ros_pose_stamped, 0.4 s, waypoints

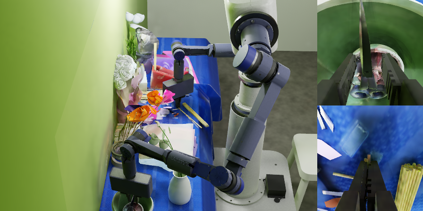R 267 -168 14, 0 1 -100, -83 -56 0, 1. L 408 485 67, -3 -12 -99, -97 23 0, 24. Camera 221 1793 1552, 5 -78 -62, -100 -7 0
right_pose: {position: {x: 0.2666, y: -0.1679, z: 0.0136}, orientation: {x: -0.885, y: 0.466, z: 0.003, w: 0.003}}
right_gripper: {position: 0.0008}
left_pose: {position: {x: 0.4077, y: 0.4852, z: 0.0674}, orientation: {x: 0.621, y: -0.781, z: 0.039, w: 0.051}}
left_gripper: {position: 0.0239}

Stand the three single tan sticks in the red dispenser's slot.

right_pose: {position: {x: 0.2665, y: -0.1682, z: 0.0190}, orientation: {x: -0.886, y: 0.464, z: 0.001, w: -0.001}}
right_gripper: {position: 0.0000}
left_pose: {position: {x: 0.4075, y: 0.4852, z: 0.0795}, orientation: {x: 0.621, y: -0.781, z: 0.043, w: 0.054}}
left_gripper: {position: 0.0244}
